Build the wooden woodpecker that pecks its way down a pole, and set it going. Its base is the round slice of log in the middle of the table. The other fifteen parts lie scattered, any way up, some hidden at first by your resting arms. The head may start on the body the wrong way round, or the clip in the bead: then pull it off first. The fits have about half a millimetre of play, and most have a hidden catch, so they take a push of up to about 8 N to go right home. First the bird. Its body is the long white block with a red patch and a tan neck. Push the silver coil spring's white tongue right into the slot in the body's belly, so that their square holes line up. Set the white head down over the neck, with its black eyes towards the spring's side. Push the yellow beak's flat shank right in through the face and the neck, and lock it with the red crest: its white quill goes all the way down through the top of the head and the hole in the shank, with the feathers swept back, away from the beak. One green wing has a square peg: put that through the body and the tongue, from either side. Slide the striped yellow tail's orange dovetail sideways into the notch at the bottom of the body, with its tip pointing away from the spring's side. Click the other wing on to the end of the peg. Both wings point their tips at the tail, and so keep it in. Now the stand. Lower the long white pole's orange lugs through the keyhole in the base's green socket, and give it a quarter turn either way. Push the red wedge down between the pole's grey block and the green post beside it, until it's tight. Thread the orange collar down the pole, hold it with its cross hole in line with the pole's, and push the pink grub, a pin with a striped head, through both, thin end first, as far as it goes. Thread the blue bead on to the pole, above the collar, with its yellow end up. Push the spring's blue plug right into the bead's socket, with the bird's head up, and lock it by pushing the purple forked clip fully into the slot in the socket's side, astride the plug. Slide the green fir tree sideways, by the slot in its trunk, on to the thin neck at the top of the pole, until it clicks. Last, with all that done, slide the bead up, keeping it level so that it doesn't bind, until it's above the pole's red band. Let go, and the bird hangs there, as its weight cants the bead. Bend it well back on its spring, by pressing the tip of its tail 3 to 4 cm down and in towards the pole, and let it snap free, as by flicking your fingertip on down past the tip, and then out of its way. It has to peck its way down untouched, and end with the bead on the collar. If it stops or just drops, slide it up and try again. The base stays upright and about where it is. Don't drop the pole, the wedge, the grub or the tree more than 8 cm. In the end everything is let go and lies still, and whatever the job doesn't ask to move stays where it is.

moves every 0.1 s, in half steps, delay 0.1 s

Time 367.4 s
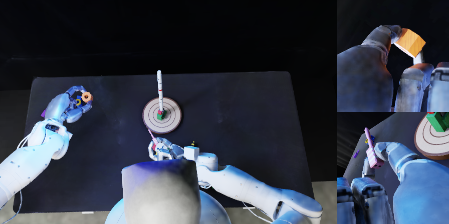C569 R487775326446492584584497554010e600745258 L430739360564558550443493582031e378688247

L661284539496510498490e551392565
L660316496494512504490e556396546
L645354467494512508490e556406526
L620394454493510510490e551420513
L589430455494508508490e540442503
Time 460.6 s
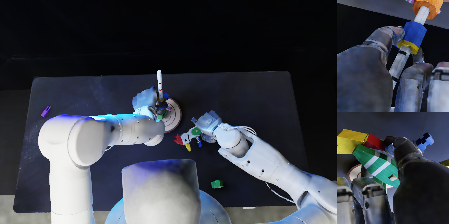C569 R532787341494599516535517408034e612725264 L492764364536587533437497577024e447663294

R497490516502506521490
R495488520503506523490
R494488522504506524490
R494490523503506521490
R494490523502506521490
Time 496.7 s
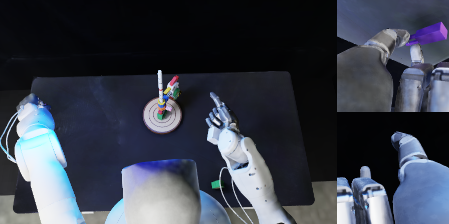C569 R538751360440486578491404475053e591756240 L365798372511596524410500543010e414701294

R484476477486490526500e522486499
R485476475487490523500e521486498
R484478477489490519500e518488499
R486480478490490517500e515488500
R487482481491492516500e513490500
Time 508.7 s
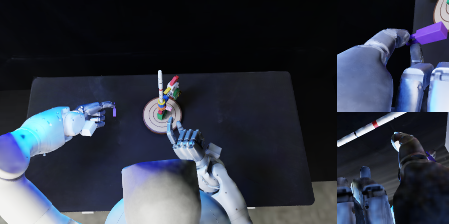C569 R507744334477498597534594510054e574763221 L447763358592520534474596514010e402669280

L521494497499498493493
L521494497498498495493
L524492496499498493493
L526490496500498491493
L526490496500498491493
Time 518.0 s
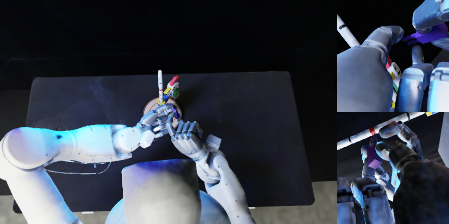C569 R505745340475499597541591511013e573764228 L503744348580465549536593508025e409681290

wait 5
R503496503509498491491 L491504496
R505492504515498483491 L481508489
R506490505515498483491 L479508488
R506486505517496482491 L478508490500500500516
R507484508518496480491 L476508489500502500516
R506484507515498483491 L480506491502502501508
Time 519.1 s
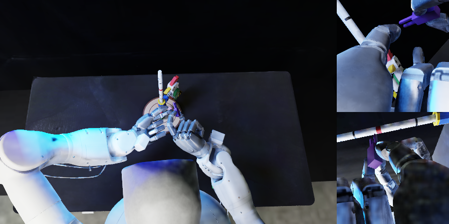C569 R506742342472490595554581524013e577763232 L498746345580465548536593508036e406681288

R506484505515498481491e538486526 L478502494501504503500
R506480505519496478491e545480532 L473500496500506504500
R506482505515498481491 L477498498500506504500
R506482505515498483491 L478500501500506504500
R507482508515496481491 L473500501500506504500
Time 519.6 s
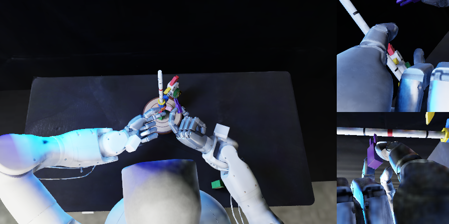C569 R508737343467482593566565536013e585760238 L492747344583467544534594506041e403679285

R506482507515496483491e536478527 L475500502500506504500
R506484505515498481491e538474528 L474500504500506504500
R508482506518498480491 L473500505500506504500
R506482505517496482491 L475500506500504504500
R505484504515496481491 L475502506500504504500
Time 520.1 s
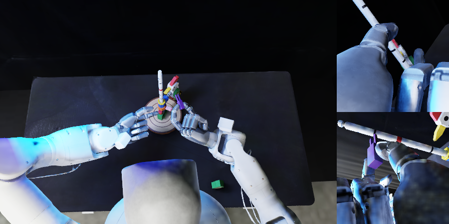C569 R510733345460474588575546547013e592755245 L485747344587471539530595504041e400677282

R506486507516498479491 L474504508500506504500
R506488507515498481491e534468527 L477504507501506503500
R506488505515496483491e538464528 L477504507501506503500
R508490506518496480491 L475504511500506504500
R506492505517498482491 L477504511500506504500
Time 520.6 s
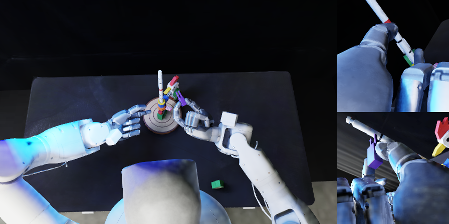C569 R511729346452470582580524555013e599748251 L479748347590474534527596503041e398677280

R506492505515498483491 L479506512500506504500
R506494505515496481491e525466522 L479508512500506504500
R506496507515496481491e528462521 L480510511500506504500
R507500508515498481491 L483510514500506504500
R506502505517496482491 L484512517500508504500
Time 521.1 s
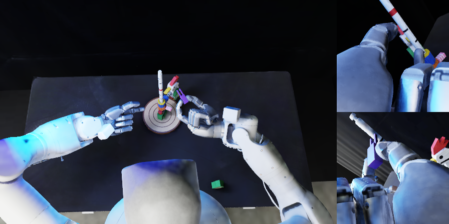C569 R512728348444467576581500559013e604741256 L473750350593477529523597501041e398677280

R506502505515496481491 L485512513500508504500
R506506505515498481491e519468515 L487514514499508506500
R506508505517498482491e521464516 L490516517499508506500
R508506506515498481491 L492514516500506504500
R506510507515496481491 L494516517500506504500
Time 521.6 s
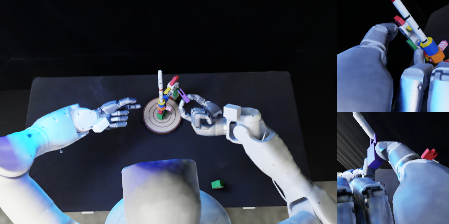C569 R514729349436466569577477559013e608734259 L469753355596482523519598500041e401679283

R506516507517496482491 L496518518500508504500
R506514505515498483491 L499516517500508504500
R506516505515496481491e514468513 L503518517500508504500
R506522505518496480491e515464516 L505520518500508504500
R506518505516498483491 L506518516500506504500
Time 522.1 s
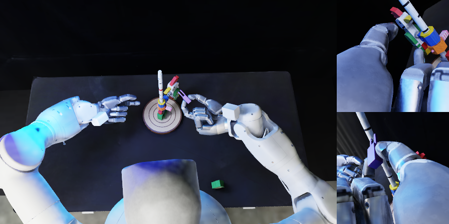C569 R515734351428469562568454557012e610729262 L469758360598486516514599499041e405683288

R505520504515498483491 L509516515500506504500
R506524507515496483491 L509516513500506504500
R506526507515496483491 L511516514500506504500
R503514503509498489491e507478508 L507510510
R504514502509498491491e509474509 L508510506499504502500
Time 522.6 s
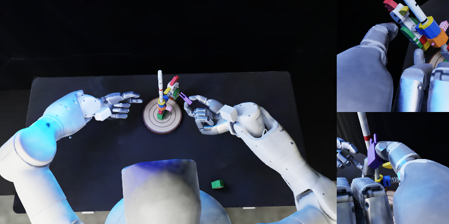C569 R517740352422473556558437551012e611726264 L471762363599490510510599498041e411687292

R506522505513500486491 L511512509501504503500
R506526507514498484491 L513514510500504504500e530508516
R505520504510498487491 L509512509e528504515
R503518503510498487491 L512510508499506502500
R505524504513498486491e502480510 L514512508501506503500
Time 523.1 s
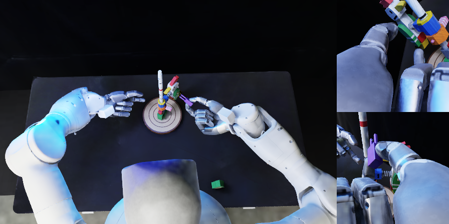C569 R518745353417477552549425545012e612723266 L473765366599493507508600498041e416689295

R505526504513498486491e504478511 L516512508501504503500
R506522507511498485491 L514510508499504502500
R504524506511498485491 L515510507498504504500
R505526504513498486491 L515510505500504504500
R505526504513498486491 L515510505501504503500
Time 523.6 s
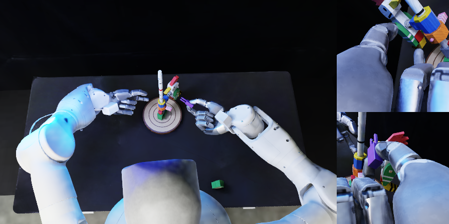C569 R519752354414483548537414536012e612720268 L477768368600495503505600498041e420693297

R505526504511498485491e499484511 L515510505501506503500e528508511
R501514503506500492491e501480512 L509506504e524502509
R504512506508500493491 L512506503499504502500
R505522504512498488491 L514508502
R503524503512498488491 L517508501501504503500
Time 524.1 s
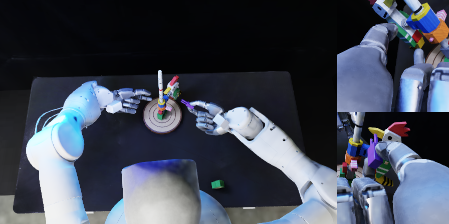C569 R520758355411489545526408529012e612718269 L480771369600498499502600498041e426695299

R503522503509498489491 L515506505500504504500
R503516503506498492491 L512504503
R503514503508498493491e499486511 L510502502499502502500
R503516503509498491491e499484511 L509502500
R503512503509500491491 L509502500
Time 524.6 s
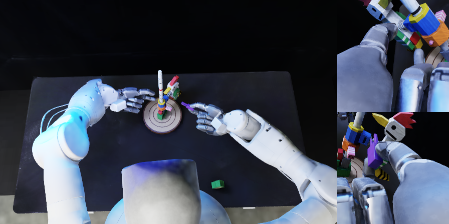C569 R520764356410493542517404521012e611717271 L483772370600500496500600497041e429696300

R501512503506500492491 L508502502502502501500e520498505
R501514503506498492491 L508502502e522498506
R503512503506498492491 L510500502
R503510503505500494491 L508500502500502500500
R501508503 L504500500
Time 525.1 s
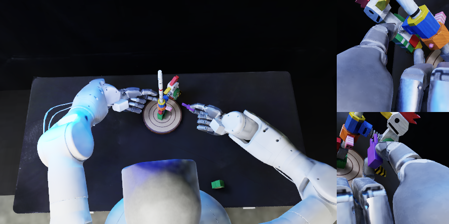C569 R521767357409498541510402516012e611716272 L486772370600501494499600498041e432696301

R502508501504498495491e498488508 L504500500
R502508501505498494491e498484508 L504500500
R501504503506500496491 L504500500
R501506503504500495491 L505500503
R502506501504498495491 L505500503
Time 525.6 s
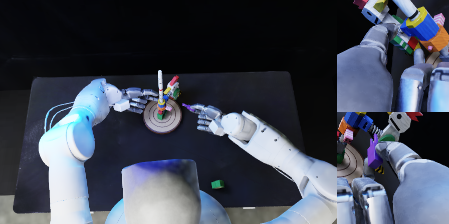C569 R521769357409500541505401512012e610715273 L487772369600500494499600498041e432697301

R502506501504500495491 L504500500
R501506503504500495491 L504500500
R501508503504498495491 L504498502e512494503
R501506503504500495491 L504498502e512492503
R502506501504500495491 L506500501
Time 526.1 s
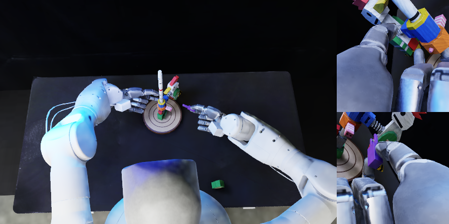C569 R522771357408503540501400508012e610715274 L488772369600500494499600497041e434696301

R502506501504498495491e498490508 L504500500
R501506503504500495491e498490508 L504500500
hold
hold
hold
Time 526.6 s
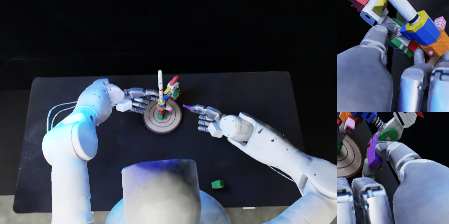C569 R522772358408504540497400505012e610714275 L489772369600500493499600497041e435696301

hold
L505500503502500501492
L510500502502500501492
L513502501
L510502502502498501500
L510500502
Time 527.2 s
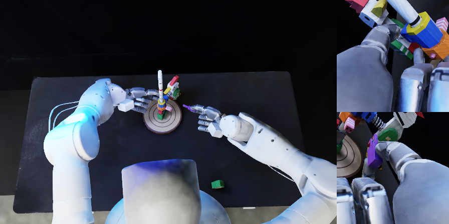C569 R522772358408504540497400505012e610714275 L491773370600501494499600499035e436696301

L508500502
L507502499
L507500499
L509500500
L508500502
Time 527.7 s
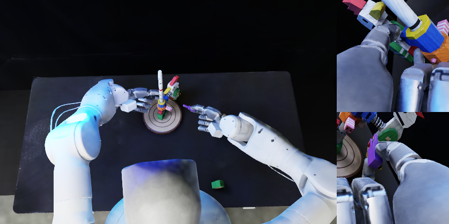C569 R522772358408504540497400505012e610714275 L493773370600501495499600499035e437696301

L506500501
L507500499
L507500499
L509500500
L509500500
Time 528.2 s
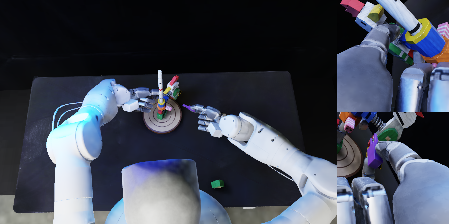C569 R522772358408504540497400505012e610714275 L495773370600501495499600499035e438696301

L507498499
L506498501
hold
hold
hold
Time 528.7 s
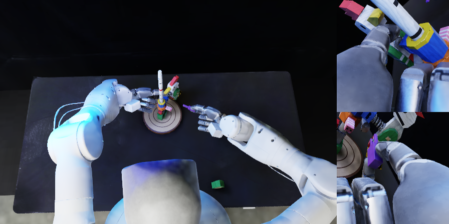C569 R522772358408504540497400505012e610714275 L496773370600501495499600499035e438696302

hold
L500502500500500500466
L500500500500500500466
L500500500500500500485
L500500500500500500485
L500500500500500500485
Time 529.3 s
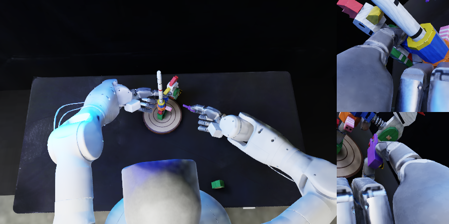C569 R522772358408504540497400505012e610714275 L496773370600501495499600499018e438695302

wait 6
L497500501500488500490
L495500502502474501490
L496498505502480501490
L496498505500480500490
L494500504500472500490
L494498504502478501490
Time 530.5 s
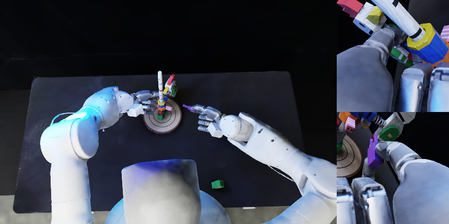C569 R522772358408504540497400505012e610714275 L495773370599501515499600499018e436689301

L497498501500492500490
Le489504499
Le489504499
hold
hold
